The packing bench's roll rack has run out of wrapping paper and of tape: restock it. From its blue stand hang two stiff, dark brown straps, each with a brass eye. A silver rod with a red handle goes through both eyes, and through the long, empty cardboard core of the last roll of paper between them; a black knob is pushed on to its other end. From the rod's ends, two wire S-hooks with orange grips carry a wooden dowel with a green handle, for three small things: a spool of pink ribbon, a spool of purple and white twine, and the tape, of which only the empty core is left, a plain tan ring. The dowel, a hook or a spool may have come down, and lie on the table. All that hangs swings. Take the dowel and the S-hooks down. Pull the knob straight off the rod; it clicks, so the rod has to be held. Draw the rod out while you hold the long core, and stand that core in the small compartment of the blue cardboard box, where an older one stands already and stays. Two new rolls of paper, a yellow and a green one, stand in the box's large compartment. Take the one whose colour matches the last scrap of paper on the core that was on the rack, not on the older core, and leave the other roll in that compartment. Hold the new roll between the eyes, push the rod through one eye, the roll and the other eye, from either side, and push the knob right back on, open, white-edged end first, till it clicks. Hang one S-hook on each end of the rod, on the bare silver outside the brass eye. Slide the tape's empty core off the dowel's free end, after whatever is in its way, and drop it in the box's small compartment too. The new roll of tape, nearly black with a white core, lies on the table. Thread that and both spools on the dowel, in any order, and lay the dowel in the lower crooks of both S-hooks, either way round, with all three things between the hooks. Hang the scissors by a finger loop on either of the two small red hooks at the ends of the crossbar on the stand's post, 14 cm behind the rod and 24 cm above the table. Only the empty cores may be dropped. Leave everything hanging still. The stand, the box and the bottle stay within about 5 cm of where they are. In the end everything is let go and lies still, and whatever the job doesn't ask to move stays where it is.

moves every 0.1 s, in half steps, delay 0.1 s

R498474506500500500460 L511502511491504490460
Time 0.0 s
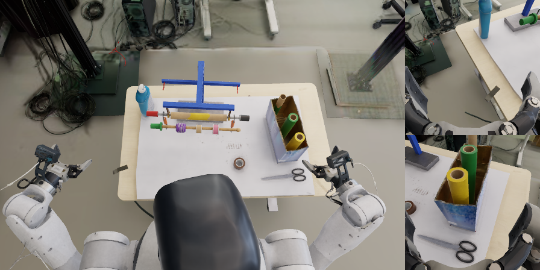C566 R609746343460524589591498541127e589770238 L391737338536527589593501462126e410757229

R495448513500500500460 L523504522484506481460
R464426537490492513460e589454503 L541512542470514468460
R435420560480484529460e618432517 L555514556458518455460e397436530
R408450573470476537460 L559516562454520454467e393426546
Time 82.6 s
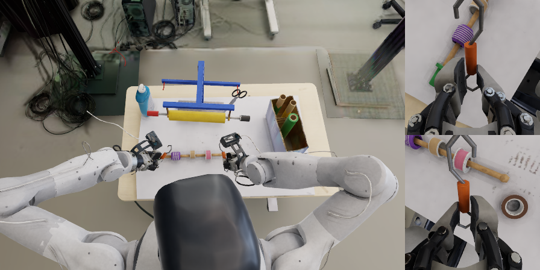C566 R527774343452577542584527547013e607669293 L462774343564569534556488418012e378681280

R517446526541490527490e563534445 L508448540528510462490e486536486
R519444527543492526490e559544448 L505450541530508463490e493536495
R516442526546494525490 L505450536528506464490
R517442528548496526490 L504450532527506465490
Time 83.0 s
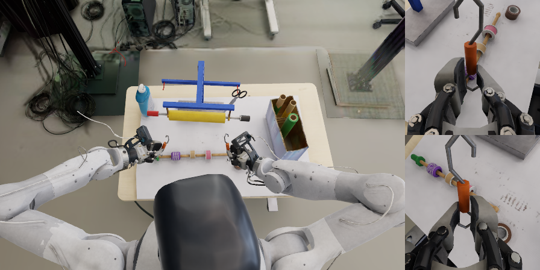C566 R529762349435549558574523564013e619676283 L465763351583538540546491412012e376687278

R517446528546496525490 L506448533527508465490
R519452529543496522490 L506450533527508465490
R514466540533498515490 L506460545521504474490
R512478550522500511490e502534516 L504472553516504481490
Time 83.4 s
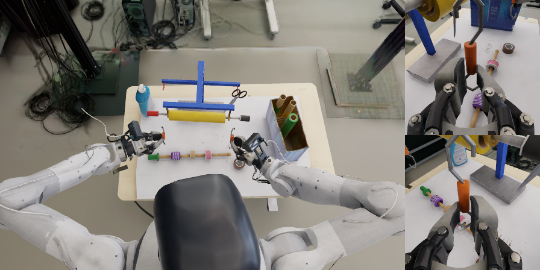C566 R531750356426516566568511573012e624684280 L466751358591507540540497408012e379692284

R506490543509500506490e499522514 L505484547508502490490e517526528
R504498534 L502500538e509520514
R500500517 L499500519
R500500506 L500500506
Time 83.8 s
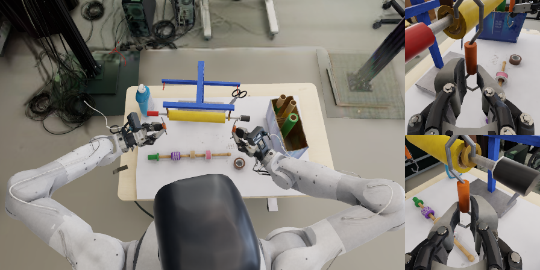C566 R533747363426508567568509573012e624688283 L467749366592499539539499408012e382696290

hold
hold
hold
hold
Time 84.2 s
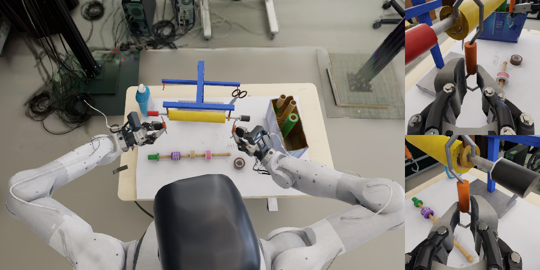C566 R533748364426508567567509573012e623688283 L467749366592499539539499408012e382696290

hold
hold
R499502502 L497500507
R500504506 L497500512
R500506511 L500500517
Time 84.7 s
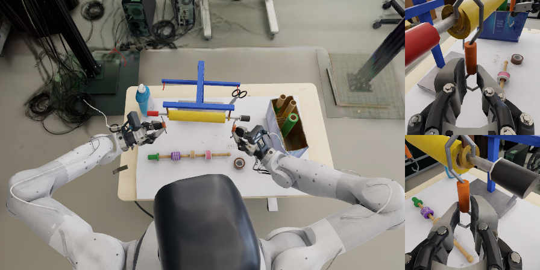C566 R533748364426509567567509573012e623688284 L466749367592500539539499408012e383696290

R500504515 L502498522
R500504522 L501498529
R500504526 L503498531
R501504524 L502500522
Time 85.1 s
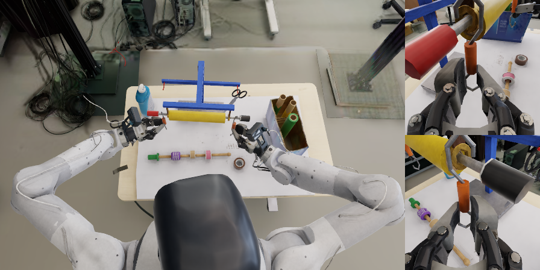C566 R533749368426509567567509573012e622688286 L466749372592500539539499408012e385697293

R501504520 L503500514
R500510511 L502510505
R499516502 L502516501
R499520497 L503522499
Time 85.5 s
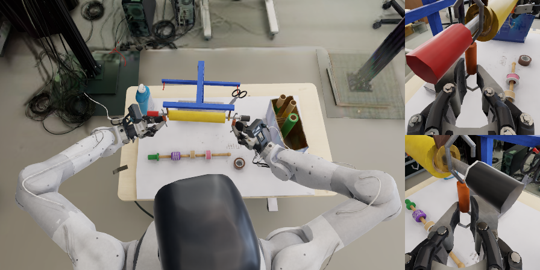C566 R533750371426509567567509573012e620688289 L467750375592500539539499408012e386698295

R499518497e503518503 L502520501
R501512498e504514500 L503512499
R502504501 L500504500e497510497
Le497508497
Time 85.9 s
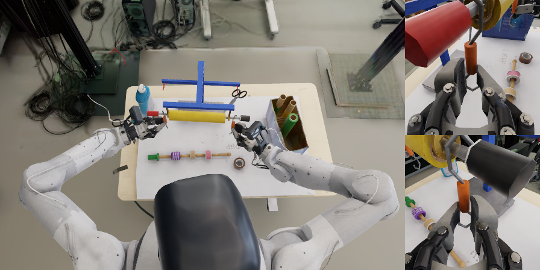C566 R533753370426509566567509574012e620690290 L467753374592500539539499408012e387700296

hold
hold
hold
R502500501500500500523 L498500499502500501523
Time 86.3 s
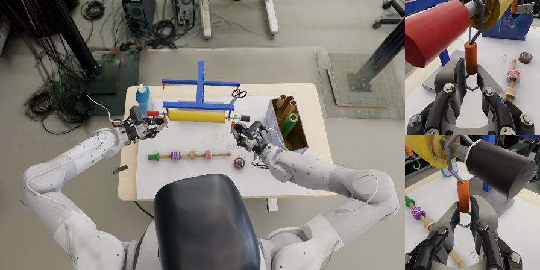C566 R533753370426509567567509574012e620691290 L467753375592500539539499408012e387701296

R502500501500500500523 L498500499502500501522
R502500501500500500517 L500500500500500500517
hold
L483500493
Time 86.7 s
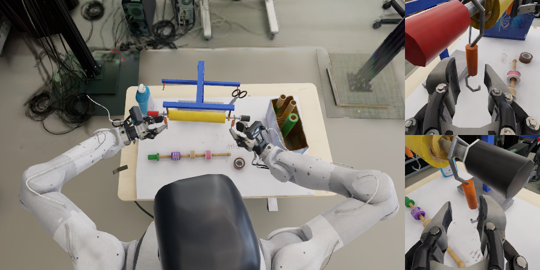C566 R533753370426509567567509573034e620691290 L467753375592500539539500408032e387700295

L467500485
R501500498 L451506478489498500500
L444512473478496500500
R505500493 L461522480463492500500
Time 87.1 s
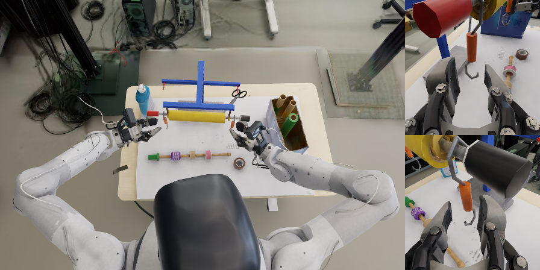C566 R533753370426509567567509573034e621691289 L458754371592503540540493409033e383699291

R511498489 L483528484450492501500
R521498480 L500526483448494501515e487490480
R527498476 L501524487452494500515e489492485
R528500473499500497500 L504520491455494499509
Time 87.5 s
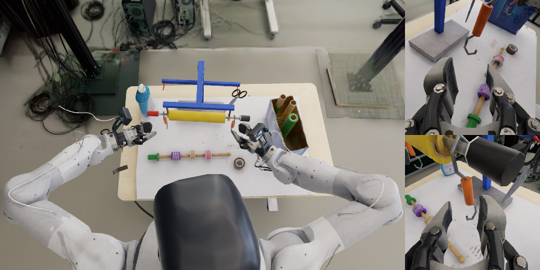C566 R536752368426509566567509574034e623690286 L455760369589517542546464419042e380696287

R527500470500498496500 L504520491457494500500
R514506471499494487500 L504522489456494502500
R504514474498490478500e509488471 L507524488456494502500
R492514477500486472531e501480487 L504526489456490502500e499496497
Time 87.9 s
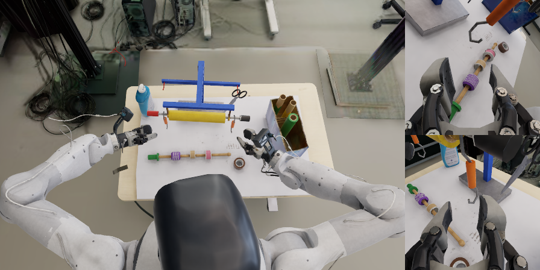C566 R540754361424515564565504576034e626689279 L455764367586531540550439439047e380693287

R485516483500488472531 L503528488454486503500e496500494
R479518483499486470519 L501526487450480501500
R479520483497486469500 L499524487450476501500
R480520486499486470500 L496526483451470504500
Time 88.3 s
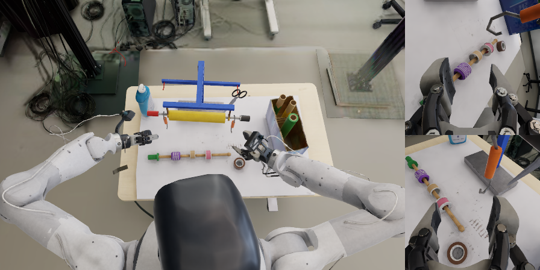C566 R537758358424532556557492582064e624683279 L455770366580546538557423472047e380692286

R478520485499484470500 L497526481450464506500
R478520485499484470500 L497524480455462506500
R478520485499486470500e473470519 L496522479457462506500e490500483
R475520486499486470500e471474523 L493520480460458510500e491504484
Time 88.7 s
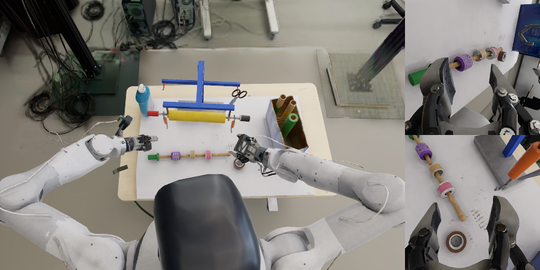C566 R533764354429552547544481588064e617674285 L452777362565566539562425524047e379689284

R474520485499484470500 L495514485463456511500
R473524487499484470500 L499514482465456512500
R472526489499484470500 L496512483469454513500
R471530491499484470500 L499512482473458513500
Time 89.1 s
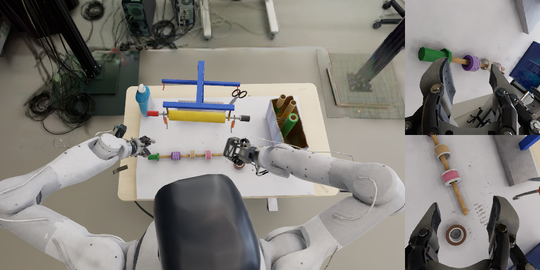C566 R529768352436566540531474592064e610669290 L449781360546580539553440560047e378689283

R471530493499486470500 L500510485475464514500
R469534496499486471500 L499510487475466514500
R466536499499484471500e438496546 L498510488478466513500e514512523
R464538503499486471500 L498510488478466513500e514516525
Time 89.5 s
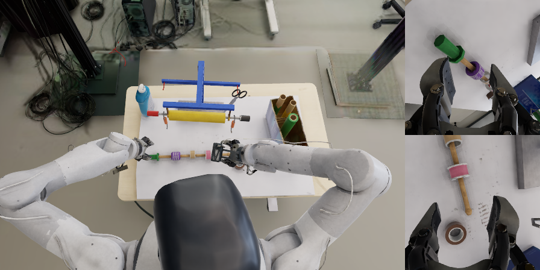C566 R523776351450581532513470595064e596665300 L447784357524592532534461586047e381689288

R460538503498486473500 L499512487478468511500
R464536503499488476500 L497510490480468511500
R471532503499490480500 L494512489478464513500
R478522502499492487500 L495510491478466513500
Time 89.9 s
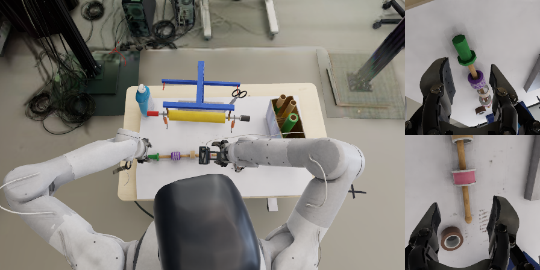C566 R517782352462588528501470595064e584665306 L446787353510597521515477596047e385690293

R484514502497494490500 L495508496480468513500
R488512502499496491500 L496506500487476510500
R488512502501496492500e485510511 L499504502493486506500
R492508499e494510509 L499502502497494503500
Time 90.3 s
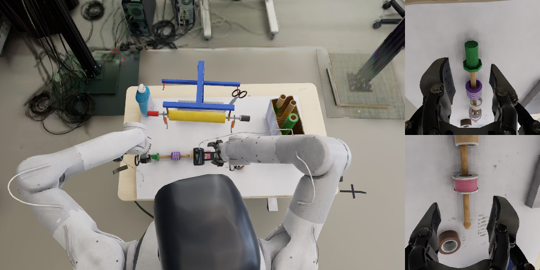C566 R514785352468591526495471595064e578666309 L444789352500600509495491599047e390690299

R494504500
hold
hold
hold
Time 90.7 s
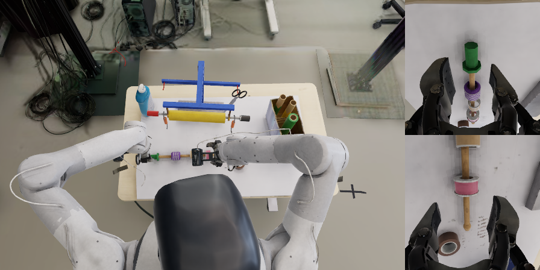C566 R513786352468591526494471595064e577668311 L444789352499600509494491599047e391690300

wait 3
R500514504 L500512500
R502528512 L502526501
R497542514 L504542501
R490552515 L504552501
R487548512 L500546500
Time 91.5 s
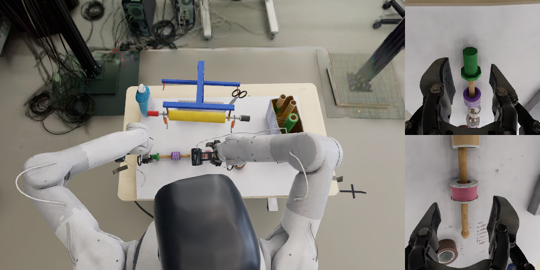C566 R512793355468591527494470595064e575673314 L445796353498600509494491599047e393693302

R488542508 L500536500
R493526506e499530513 L499522502
R497516503e505522509 L502516501e500518500
R497506503497502501460 L502508501500502500460e497514497
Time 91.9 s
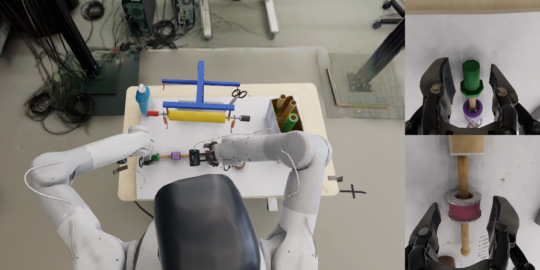C566 R511799356469591526494470595064e573678317 L444801353498600509494491599047e394696303

R499504502498502499460 L503502499498500499460
R500502500500502500460 L500498500500500500466
R501502498500500500460 L500500500501500498479
R501502496500500500460 L501500498501500498479
